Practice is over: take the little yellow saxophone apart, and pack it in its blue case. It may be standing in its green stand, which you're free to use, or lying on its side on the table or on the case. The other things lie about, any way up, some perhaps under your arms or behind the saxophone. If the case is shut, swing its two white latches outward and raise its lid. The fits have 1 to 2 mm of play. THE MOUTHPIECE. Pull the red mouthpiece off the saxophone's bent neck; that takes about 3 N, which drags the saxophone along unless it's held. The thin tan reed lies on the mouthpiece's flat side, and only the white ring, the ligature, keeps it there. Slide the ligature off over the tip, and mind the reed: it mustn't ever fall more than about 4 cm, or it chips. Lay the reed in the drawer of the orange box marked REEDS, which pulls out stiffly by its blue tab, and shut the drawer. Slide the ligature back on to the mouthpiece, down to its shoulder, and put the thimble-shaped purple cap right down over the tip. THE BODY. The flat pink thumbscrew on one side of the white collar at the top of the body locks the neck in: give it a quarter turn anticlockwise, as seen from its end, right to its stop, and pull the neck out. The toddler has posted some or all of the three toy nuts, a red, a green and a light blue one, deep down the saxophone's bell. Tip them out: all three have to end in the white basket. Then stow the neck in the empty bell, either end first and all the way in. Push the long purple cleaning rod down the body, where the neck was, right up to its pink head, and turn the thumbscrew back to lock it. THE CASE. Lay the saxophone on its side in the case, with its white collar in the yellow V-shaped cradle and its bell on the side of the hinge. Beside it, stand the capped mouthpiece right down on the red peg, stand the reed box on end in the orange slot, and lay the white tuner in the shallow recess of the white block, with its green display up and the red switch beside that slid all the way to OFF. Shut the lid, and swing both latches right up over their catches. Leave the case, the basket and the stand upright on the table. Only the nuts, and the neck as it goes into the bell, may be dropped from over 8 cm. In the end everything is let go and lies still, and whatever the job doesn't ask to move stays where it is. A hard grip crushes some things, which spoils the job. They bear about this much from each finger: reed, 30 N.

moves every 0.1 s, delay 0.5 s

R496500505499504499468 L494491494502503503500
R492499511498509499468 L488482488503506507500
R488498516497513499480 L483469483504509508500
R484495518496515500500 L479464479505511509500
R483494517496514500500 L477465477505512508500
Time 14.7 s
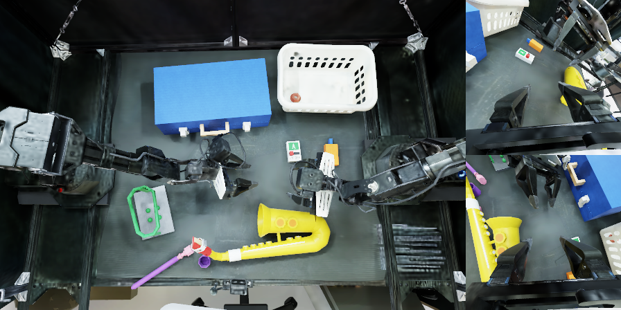C578 R536693274435574519517491598060 L513701278593537504523450417060

R483494516496514500500 L474468477505512509500
R483494517496515500500 L472469479505512509500
R484494516496514500500 L473470481505512508500
R484494517496514500500 L472469483505512508500
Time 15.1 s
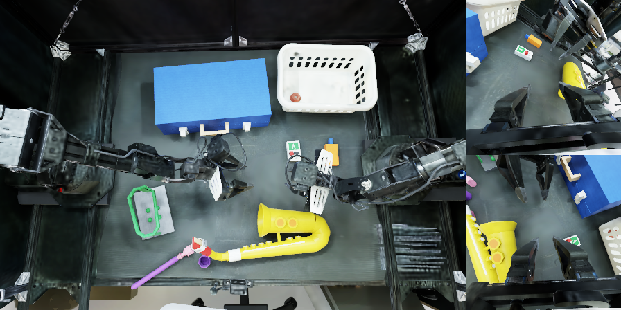C578 R534694277439576523527492596029 L509697276589546500523454414060

R483494516496514500500 L471469485505513508500
R484494516497514500500 L473466486504512507500
R485494516497514499500 L473466489504511508500
R484493516496515500500 L472465491505510508500
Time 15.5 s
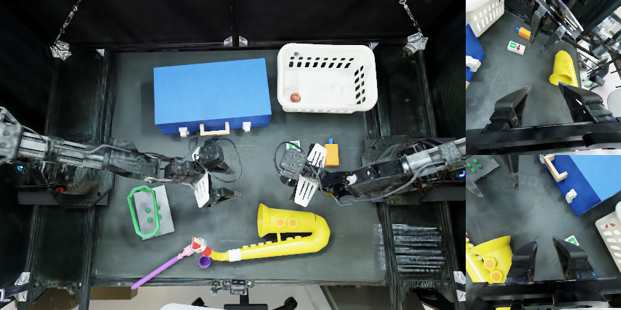C578 R530694283445578530543496590029 L499687270582557491517462409060

R484493516496515500500 L472465493505510508500
R485494515496514500500 L474463500506509509500
R486494515496514500500 L476461506507507509500
R485494516496514501500 L477460510507505510500
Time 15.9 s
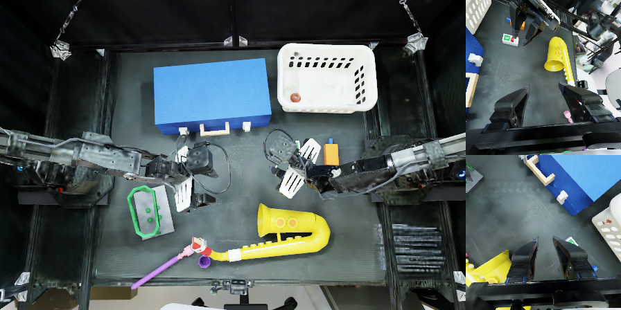C578 R526694288452580534556498583029 L489681267574566485510468406060

R489494511498510501500 L487471509505503506500
R488493511498510501500 L494473516505499506500
R487493512497512501500 L499470523506495507500
R486494515497514500500 L500467528506493508500
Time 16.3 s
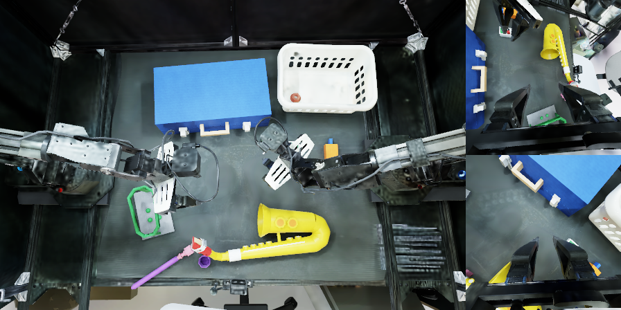C578 R522694293461584539570499571029 L477670265561577481502475403060

R485493518496517500500 L501478518504495505500
R484494518495519500500 L503488508502498502500
R484494519495521500500 L504493501
R486494518495520500500 L504494500
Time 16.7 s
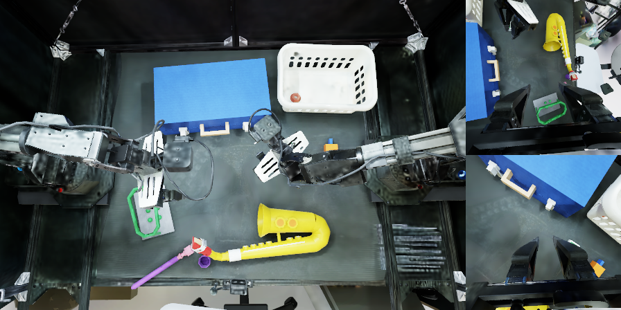C578 R519695297468585541579500561029 L471661270551585486503482402060

R489493513497513500500 L504495500
R490493511497512501500 L505495500
R490494510497513501500 L504496499
R490494510497513501500 L502497499
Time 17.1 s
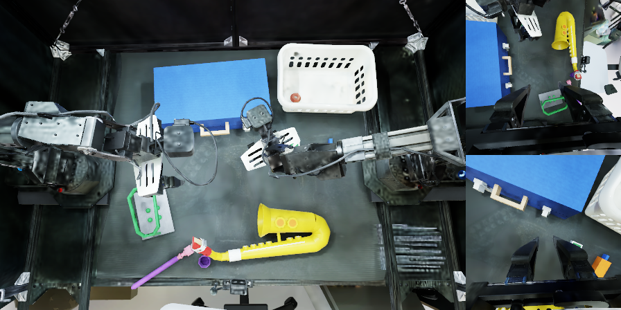C578 R515695302479588542590500544029 L470655276546588492508486401060

R492493509498509501500
R493494508499508501500
R493494508499508502500
R493495508498509502500
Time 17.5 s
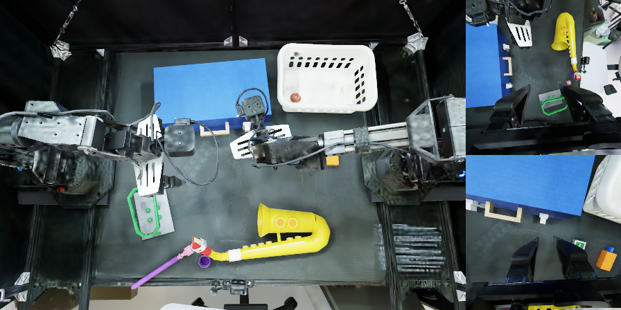C578 R513696306489591541596500527029 L471654276547588492508487401060

R493494508498509502500
R494493507499506502500
R495492505500503502500
R495492503
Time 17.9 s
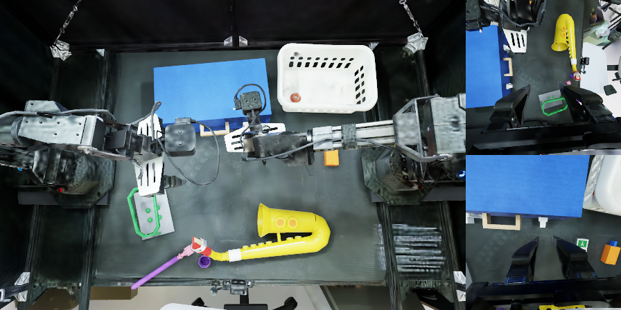C578 R511697308495592540599498517029 L471654276547588492508487401060

R495491503
R495490503
R495490503
R496492503
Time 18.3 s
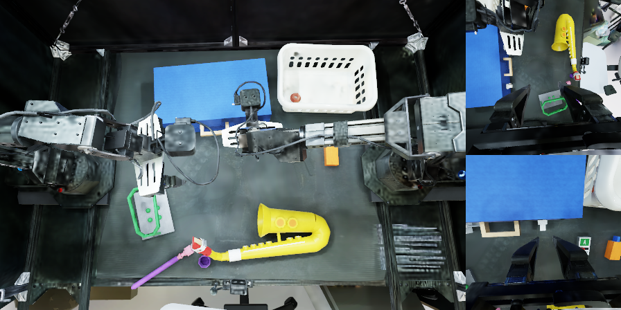C578 R511698309499593538600498507029 L471654276547588492509487401060

R498493502
R499494501
R499495501
R499497501
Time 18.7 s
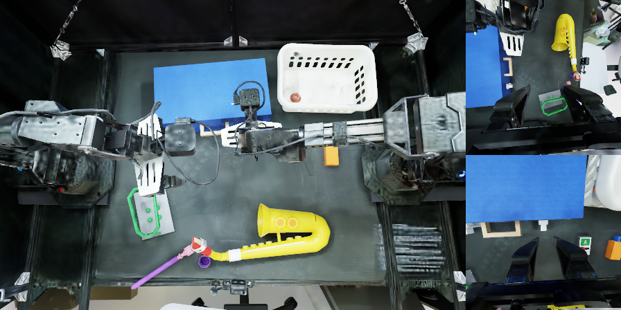C578 R510698309499593538600498507029 L471654276547588492509487401060

hold
hold
hold
hold
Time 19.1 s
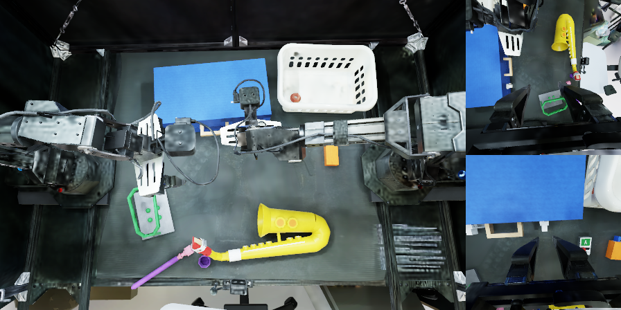C578 R510697310498593538600499506029 L471654276547588492509487401060

hold
R500507504499499500500
R500512508498499499500
R500516510497500499500
R502517507497500498500
R502517504
R502516501
R503517501
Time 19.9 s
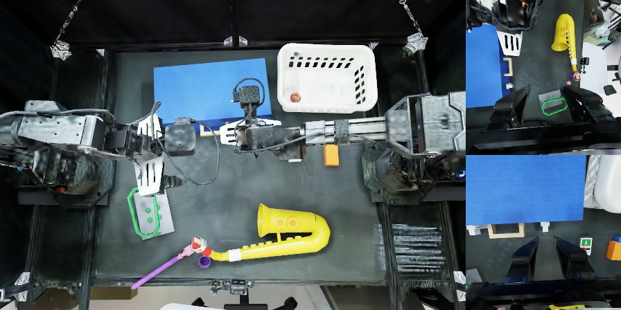C578 R509696311497593538600501507029 L471654276547588492509487401060

R503517502
R504518502
R505518502
R506516501
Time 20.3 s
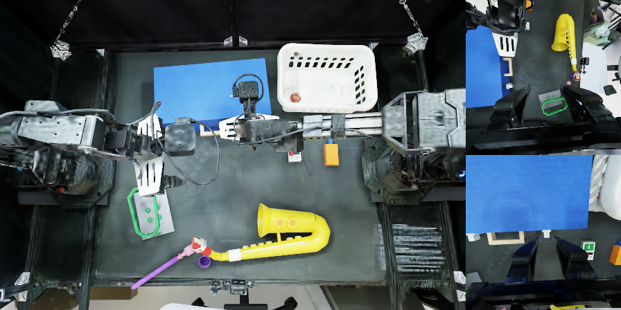C578 R508699314496593536600502506029 L471654276547588492509487401060

R506513500
R506511499500500497500
R506511499500500497500
R506510499
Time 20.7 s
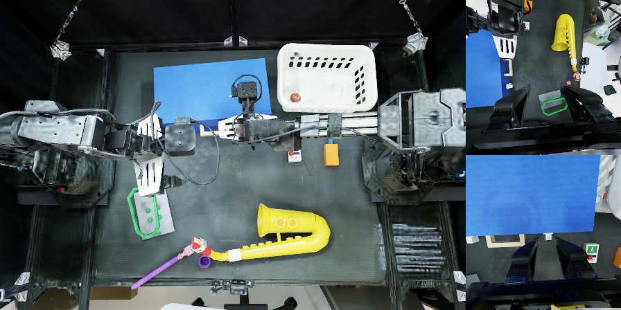C578 R507701314496593535600502507029 L471654276547588492509487401060

R505508498
R502505499
R501502499
hold
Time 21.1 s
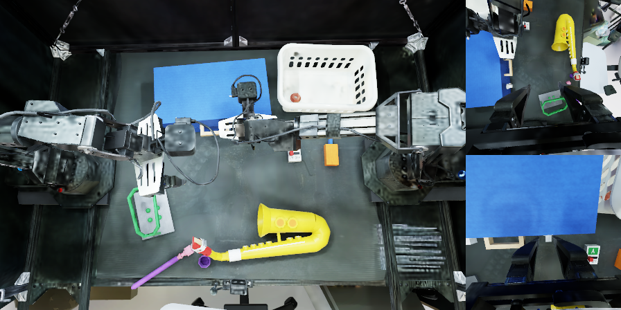C578 R507702315496593536600502507029 L471654276547588492509487401060

hold
hold
R500500500500499500495
R500500500500499500495
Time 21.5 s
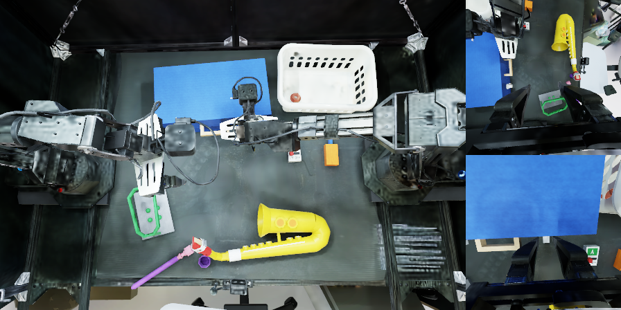C578 R509705315498593536600500507029 L471654276547588492509487401060

R500500499500500500490
R499499500500500500490
R500500500500500500490
R500500500500500500492
R500500500500500500494
R500499500500500500495
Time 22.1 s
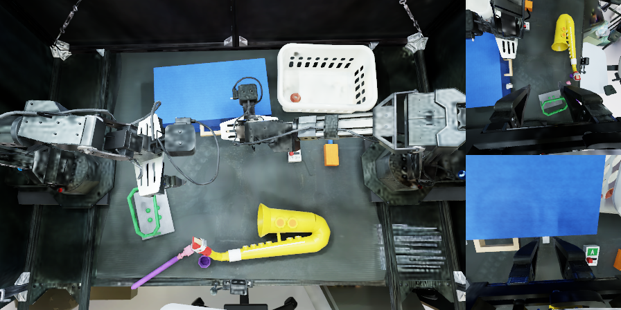C578 R509705315498593536600500507023 L471654276547588492509487401060

R500499500500500500495
R500500500500500500505
hold
hold
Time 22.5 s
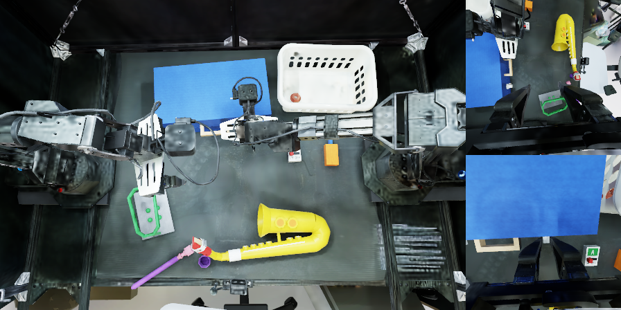C578 R509705315498593536600500507014 L471654276547588492509487401060

hold
R500502499504500500500
R500505498507500501500
R501506498514500501500
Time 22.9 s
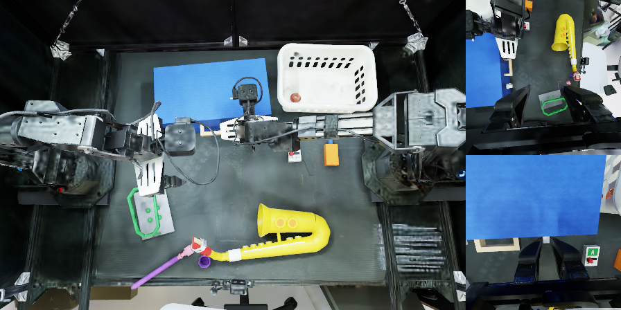C578 R509705315498593536600500507014 L471654276547588492509487401060

R501507497518500501500
R501507496521499501500
R501508496522499501500
R501508497523499500500
R501509497523499500500
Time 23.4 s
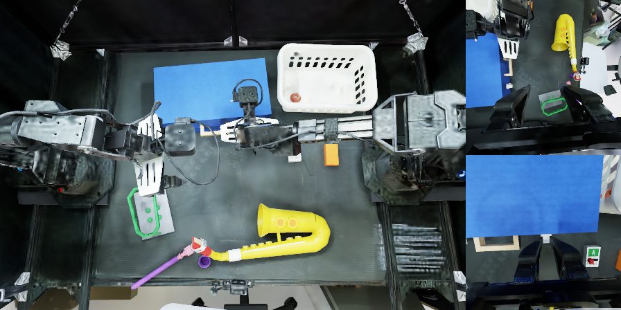C578 R509705315497591541600500507014 L471654276547588492509487401060

R501509496523499500500
R501509497522499500500
R502508498514499499500
R502506500507499499500
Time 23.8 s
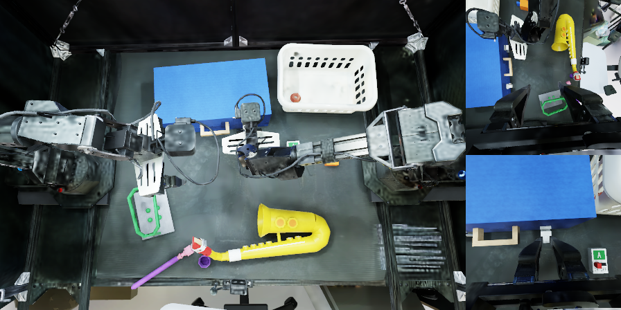C578 R509706313495578562600501506014 L471654276547588492509487401060

R501504500
R502504500
R502504500
R501504500
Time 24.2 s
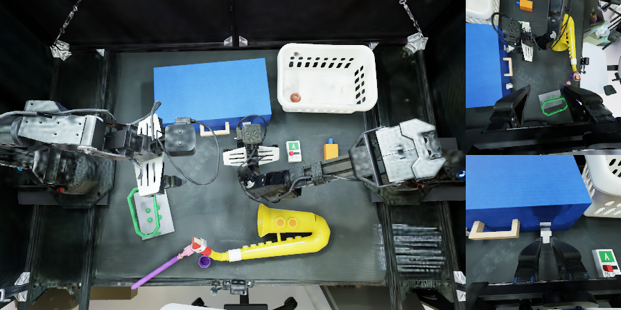C578 R509708312494559580600501507014 L471654276547588492509487401060

R501504500
R501504500
R501503500
hold
